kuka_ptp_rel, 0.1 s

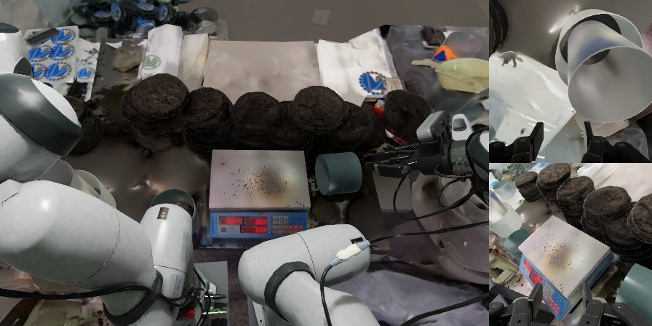R joints 11 -61 -72 -142 -12 102 -71, 247 -374 451, 37 62 -70, 63 -72 -30, 50. L joints 81 17 -44 -116 43 122 74, 401 586 370, -22 33 -92, -87 -48 4, 49. Camera -109 -3 1092, 50 -5 -87, -6 -100 3

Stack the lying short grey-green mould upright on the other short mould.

R: PTP_REL {A1 6.49, A2 0.25, A3 -5.35, A4 4.50, A5 -1.63, A6 -1.23, A7 -3.53}
R: GRIP(49.9)
L: PTP_REL {A1 -0.01, A2 0.11, A3 0.00, A4 0.12, A5 -0.09, A6 -0.10, A7 0.17}
L: GRIP(50.3)
